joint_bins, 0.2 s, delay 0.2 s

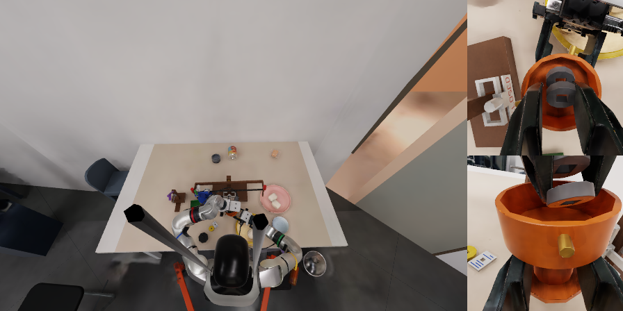R joints -43 -51 57 -6 42 -15 14, 304 18 114, 43 90 -8, 88 -40 26, 32. L joints -90 52 -53 -18 -27 60 -64, 291 15 167, 16 -45 -88, -96 13 -25, 21. Camera -71 -6 1077, 63 2 -78, 3 -100 0

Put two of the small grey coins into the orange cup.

128 128 128 128 128 128 128 0 129 128 128 128 128 127 128 111
